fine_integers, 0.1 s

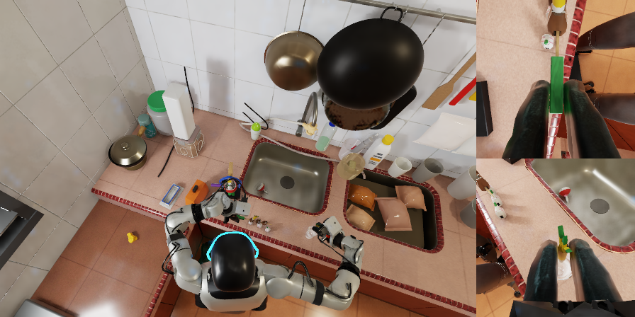R 204 -341 128, 65 47 -59, 59 -81 0, 9. L 259 -18 104, -4 -39 -92, -98 17 -3, 10. Camera -105 -2 1131, 54 -2 -84, -1 -100 2
20448,-34081,12792,-24526,-7970,-12418,932,25919,-1784,10375,18116,-21726,4051,1036

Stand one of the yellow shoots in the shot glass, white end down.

20376,-34170,12702,-24566,-7927,-12403,724,25929,-1781,10392,18114,-21718,4063,0
